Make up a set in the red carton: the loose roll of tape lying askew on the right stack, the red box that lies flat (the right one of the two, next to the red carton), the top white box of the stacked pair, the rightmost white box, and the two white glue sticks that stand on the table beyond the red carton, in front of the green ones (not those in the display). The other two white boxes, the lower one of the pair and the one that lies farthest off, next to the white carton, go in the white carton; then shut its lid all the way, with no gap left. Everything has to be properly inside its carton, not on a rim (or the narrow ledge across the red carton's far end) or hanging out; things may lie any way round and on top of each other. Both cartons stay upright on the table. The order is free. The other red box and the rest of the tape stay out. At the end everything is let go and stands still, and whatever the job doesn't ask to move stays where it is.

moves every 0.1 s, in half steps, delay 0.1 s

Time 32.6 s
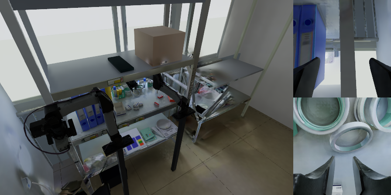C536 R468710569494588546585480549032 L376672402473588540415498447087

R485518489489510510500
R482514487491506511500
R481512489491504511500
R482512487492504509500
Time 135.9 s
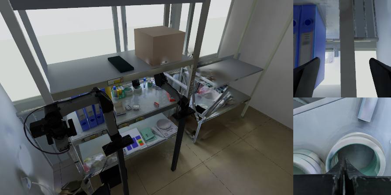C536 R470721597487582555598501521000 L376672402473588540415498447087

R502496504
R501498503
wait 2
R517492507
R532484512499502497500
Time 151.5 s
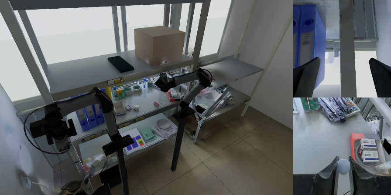C536 R543687551503528596599483502016 L376672402473588540415498447087

R545534517500516539500
R536536514500512535500
R535542511500512535500
R529546510500512532500
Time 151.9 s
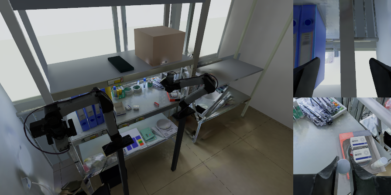C536 R555690554511526596599497489016 L376672402473588540415498447087

R529550510499512530500
R515544506499506525500
R504540505499502525500
R497538505499500522500
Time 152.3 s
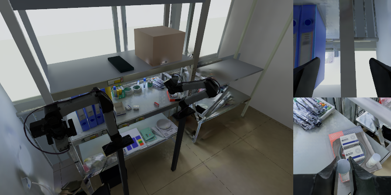C536 R563695555519526595598506479016 L376672402473588540415498447087

R495538504498500520500
R493534505499498518500
R489532503499496518500
R489530503497496517500
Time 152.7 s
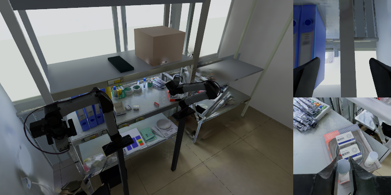C536 R566698555522526594596509475016 L376672402473588540415498447087

R489528503497496517500
R489528503497496517500
R489530503498496515500
R485524503498494515500
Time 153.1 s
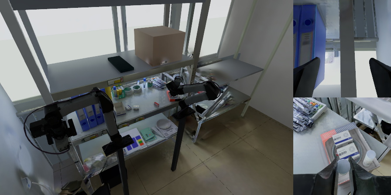C536 R568700555524526593595511472016 L376672402473588540415498447087

R480520502498492515500
R477516503499492513500
R478518501497492512500
R480518502497492512500
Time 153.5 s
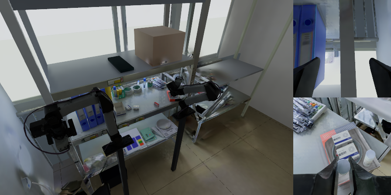C536 R568700556524526594595514472016 L376672402473588540415498447087

R480520502496492511500
R483516502497494510500
R486510501499496506500
R490506501
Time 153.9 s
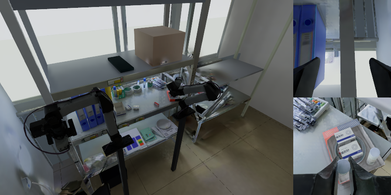C536 R567702556521528594595517474016 L376672402473588540415498447087

R496502500
hold
hold
hold
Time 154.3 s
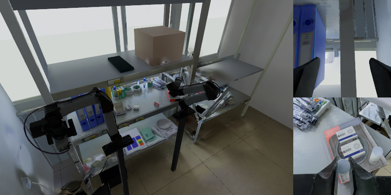C536 R566703556520528594595518474016 L376672402473588540415498447087

R496506502
R491514507499500497500
R491526507495500493500
R493530508494500490500
R494530506494500490500
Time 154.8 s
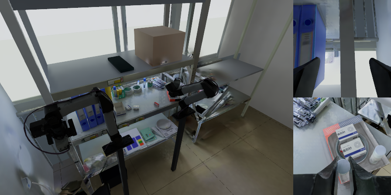C536 R565706556521530593595514474016 L376672402473588540415498447087

R495526504494500490500
R495518504495498493500
R496514502497500494500
R496512502497500494500
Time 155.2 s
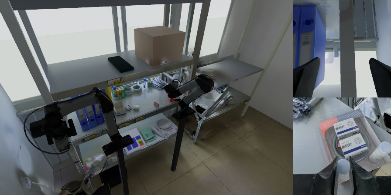C536 R565711557523533592596508474016 L376672402473588540415498447087

R499514502495500493500
R501510503497500494500
R498510503499500495500
R498510503499500495500
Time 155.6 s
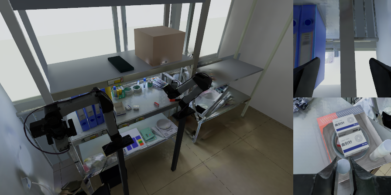C536 R564714557523534591596504474016 L376672402473588540415498447087

R499510502497500494500
R502504501
hold
hold
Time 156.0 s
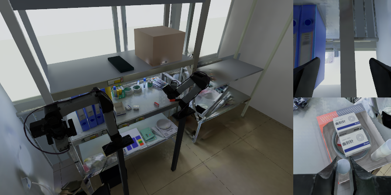C536 R564715557524535591596502474016 L376672402473588540415498447087

hold
R502500501499500497527 L503502506490512508500
R502500501499500497527 L508506514483524518500
R503488499503500499531 L519510527474536524500
R505478499503500502515 L526510534468542530500
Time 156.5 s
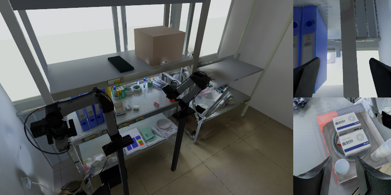C536 R564715557524535591596502474045 L377673404473588540413495452087

R506466497508500507514 L528508535465544533500
R507462495508500507507 L528508531463544532500
R510458494506500506500 L525512529463544532500
R513456494506500506500 L526514527463544532500
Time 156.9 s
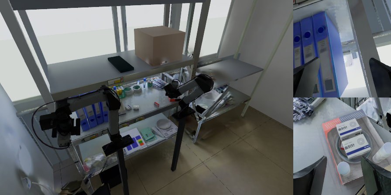C536 R564710557521532592596511474062 L383674411469588535406479472087

R506460490497488494500 L526516527465542533500
R499468486488476481500 L524514526465542533500
R497452489482464475500 L523514525464542534500
R499432495482458475500 L520514521464544534500
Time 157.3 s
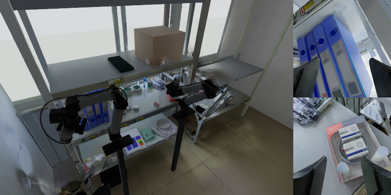C536 R564704556515531594597513480062 L389676418465588531407465495087

R500444496486466480500 L508510510473532526500
R498464487482458480500 L509510508473530526500
R501490478476450477500 L511512513472534528500
R508494470475446483500 L522516522469540533495
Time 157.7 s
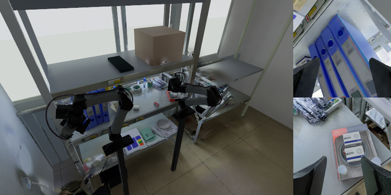C536 R565696556504536593600507493062 L394678422461587529412455515087

R499490462475442488500 L524510523467542536495
R500488465478448490500 L521510519469542537495
R506488471480454491500 L518510520470542536500
R512494479482468494500 L517512519470542536500
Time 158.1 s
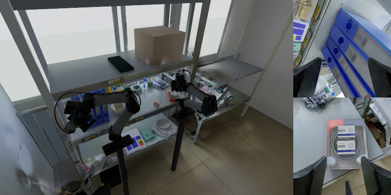C536 R571695553493546588600502507062 L400679428455584529424447537082

R514498485486478496500 L517512519470544536500
R495496488491478499500 L516510516472544537500
R486492492496480500500 L516508516473542538500
R483482497500484500500 L515508518475542539500
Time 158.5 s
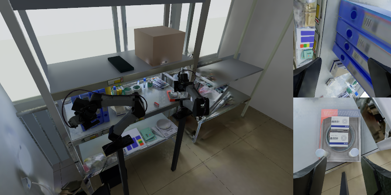C536 R575698551490555583599501512062 L407681433451581532442443558081

R487478499504488500500 L514506520477542540500
R490476501504490500500 L512504519478542541494
R490476501504492500500 L509504519478542541494
R492478502504494500500 L508502521480542542495
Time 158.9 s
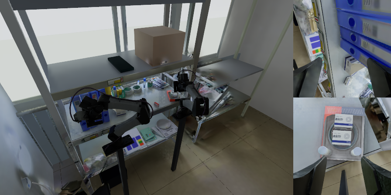C536 R574697551486555582599501516062 L414683438447576537467441573078

R497488501 L508504521483542541500
L507500523485542542500
L506498525486542543500
L504494528489542542500
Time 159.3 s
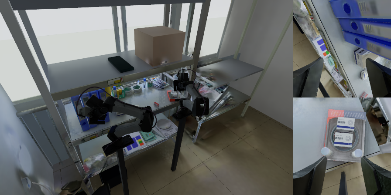C536 R573695551484554583598501518062 L420685443447571546493442581075

L503494527491540543500
L502494529495540544500
L501492531497540545500
L500490532499538546494
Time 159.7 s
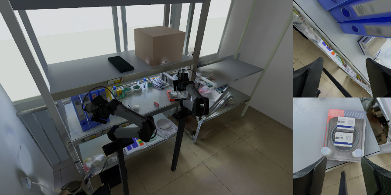C536 R573695551484554582598501519062 L426686448451566557521446581075

L502488536500538544494
L501486538501538545495
L501486538506534545500
L502484540509534545500
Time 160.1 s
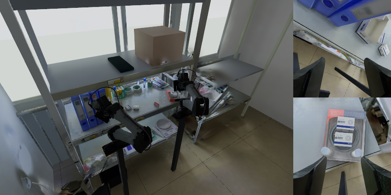C536 R573695551484554583598501518062 L432688452460562568548451573069

L502482543513532545500
L505476547516532544500
L507474551521530543500
L512468558524530542494
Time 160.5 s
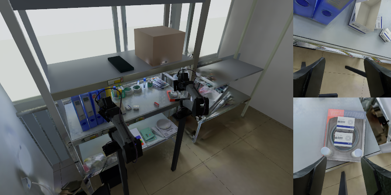C536 R573695551484554583598501518062 L439690457471556577571459557068

L515464565530528541495
L522454573534526536500
L525446580539522532500
L514444571539512525500
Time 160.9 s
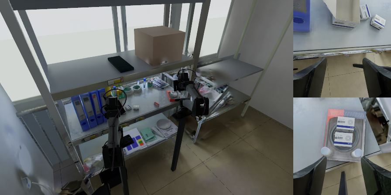C536 R573695551484554583598501518062 L448691464485549586588467534063

L520456572532510521500
L531468574524512519500
L547476578520520517500
L528472563522510513500
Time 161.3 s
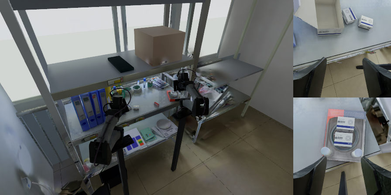C536 R573695551484554583598501518062 L456691472494544590595474519063

L524470570523506511500
L531470578523506511500
L526474571520504509500
L524476577522502510500
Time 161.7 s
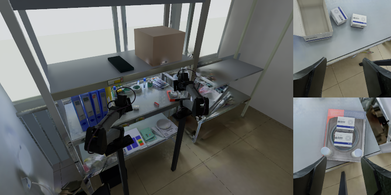C536 R573695551484554583598501518062 L462694479500547588597480511063

L521470587524500510500
L529472601526500511500
L530478608524498510500
L533464614530498508500
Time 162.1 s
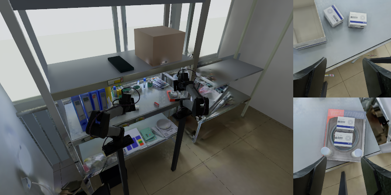C536 R573695551484554583598501518062 L466702487500552585599487508063

L532446623536498505500
L526428606541496501500
L525442600537496501500
L524460598533496503500
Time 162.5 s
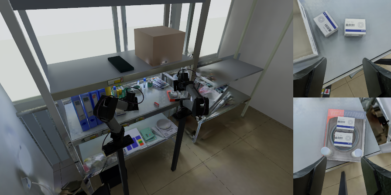C536 R573695551484554583598501518062 L470707498499553585599492506063

L522466589528496503500
L520472584526496504500
L518466580528496503500
L519468583527496502500
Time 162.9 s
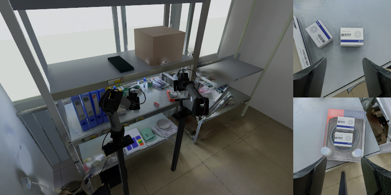C536 R573695551484554583598501518062 L473711506498553585600495505063

L516472572526496504500
L511462560525494501500
L512460555525494501500
L510460554525494501500
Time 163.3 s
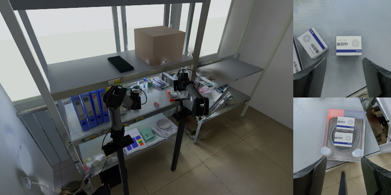C536 R573695551484554583598501518062 L475715511498552585600496505063

L511466553523496500500
L508468549522496501500
L508466549523496500500
L508464549523496500500
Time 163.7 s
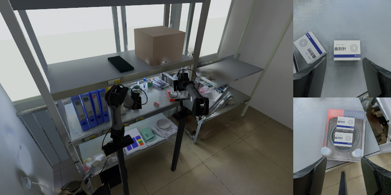C536 R573695551484554583598501518062 L476716514497552586600497505063

L508466549523496500500
L508462546523496500500
L506460541522494499500
L504458537522494499500
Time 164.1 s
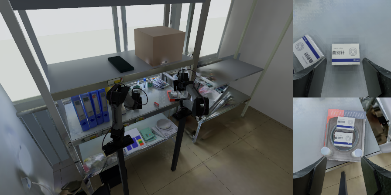C536 R573695551484554583598501518062 L477718515498551586600497504063

L504456537522494499500
L503458534521494500500
L503460534521494500500
L503464530519496499500
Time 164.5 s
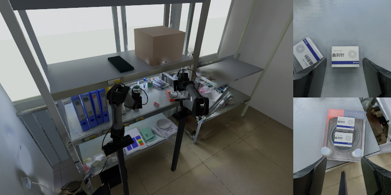C536 R573695551484554583598501518062 L477716517497549587600497505063

L501474522514498499500
L502482513510498499500
L502490508
L501496503
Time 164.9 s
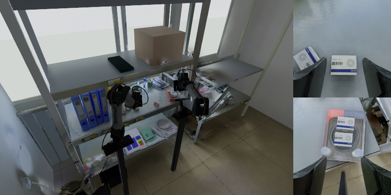C536 R573695551484554583598501518062 L477713520495543590600497507063

hold
hold
hold
hold
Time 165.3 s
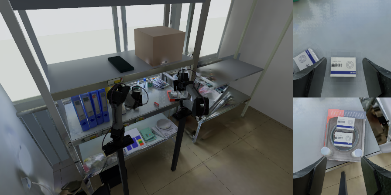C536 R573695551484554583598501518062 L477712520495542591600497507063

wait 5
L498516499495502501500
L498528499492502502500
L497536501489502503500
L499528502492502502500
L502518504495502501500
L501514505495504501500
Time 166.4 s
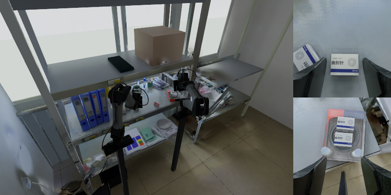C536 R573695551484554583598501518062 L477717520494546589600499507063

L501516505495504501500
L500520504495504501500
L501522503493504500500
L501516505496504500500
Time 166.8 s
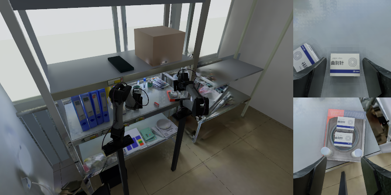C536 R573695551484554583598501518062 L477720520494548588600501507063

L501508505
L501502505
L501500505499502497493
L501500505499502497493
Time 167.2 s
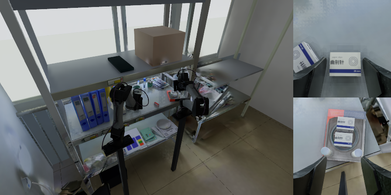C536 R573695551484554583598501518062 L477721520494549587600502506062

L501500505499502497486
L500502504498502499486
L499502502498502499486
L500502500498500499486
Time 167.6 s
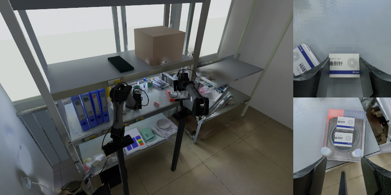C536 R573695551484554583598501518062 L477721520495549587600501506047

L500502500498500499486
L498502499497500501486
L498502499497500501493
L499504497497500501493
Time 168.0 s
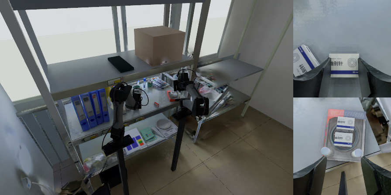C536 R573695551484554583598501518062 L477721521495549587600500505044

L499504497499500502493
L499502497
L499502497
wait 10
L498480496504500498490
L499458495510500494490
L488442488511496497490
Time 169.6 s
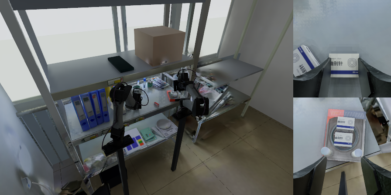C536 R573695551484554583598501518062 L477721521495549587600501505044

L479426485514492499490
L459402490519484499490
L439390494522474501490
L408394495522464501490
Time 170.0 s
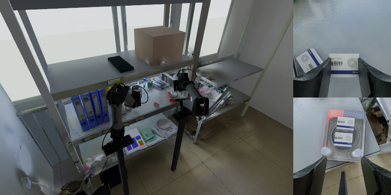C536 R573695551484554583598501518062 L475710520495544590600499507044

L387402494521458503490
L381430493515456502490
L384450492510458499490
L397464493508462498490
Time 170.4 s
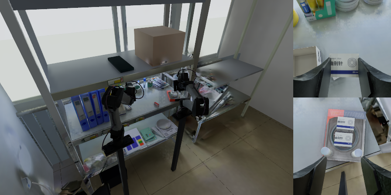C536 R573695551484554583598501518062 L461698520479536591597498524044

L405478493506464494490
L416482493507466492490
L424484495508470491490
L438484496510474492490
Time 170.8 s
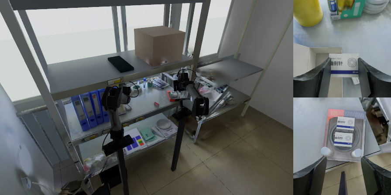C536 R573695551484554583598501518062 L447699519465539585593499538044

L454482499509478493490
L465490500509482493490
L469494501507484492490
L469498501507484492490
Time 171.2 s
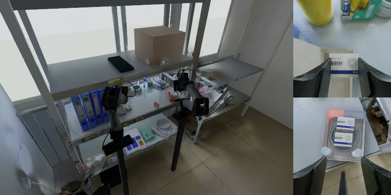C536 R573695551484554583598501518062 L441700518460539583590498544044

L473500503506484494490
L476502502506486494490
L476500502506486494490
L474498501506486494490
